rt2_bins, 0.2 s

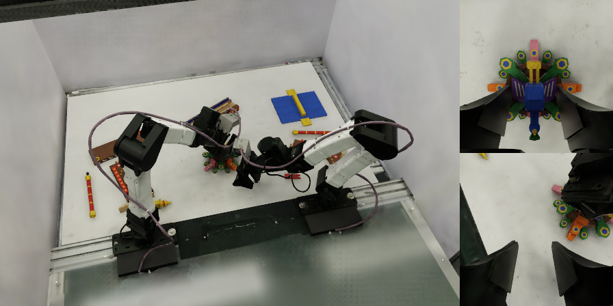R 139 -29 71, 38 78 -50, 90 -44 0, 50. L 275 -4 54, 37 -56 -74, -84 -55 0, 65. Camera -595 162 1148, 61 -14 -78, -22 -98 0

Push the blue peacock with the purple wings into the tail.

0 128 128 128 128 128 128 104 128 128 125 128 128 128 184
